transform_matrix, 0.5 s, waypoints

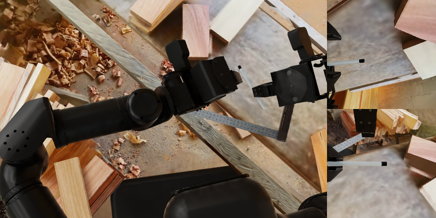R 336 -262 75, 18 63 -76, 17 -78 -61, 6. L 377 -188 94, 16 -74 -65, 2 -66 75, 51. Camera 151 57 1010, 21 -6 -98, -26 -97 0
right matrix: 0.970 0.166 0.176 0.336 0.019 -0.778 0.628 -0.262 0.241 -0.606 -0.758 0.075; gripper: 0.006
left matrix: 0.987 0.021 0.159 0.377 0.133 -0.660 -0.740 -0.188 0.089 0.751 -0.654 0.094; gripper: 0.051

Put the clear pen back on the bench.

right matrix: 0.789 0.605 0.111 0.331 0.496 -0.733 0.466 -0.325 0.364 -0.313 -0.878 0.070; gripper: 0.000
left matrix: 0.837 -0.473 0.276 0.364 -0.158 -0.691 -0.705 -0.080 0.524 0.547 -0.653 0.089; gripper: 0.076
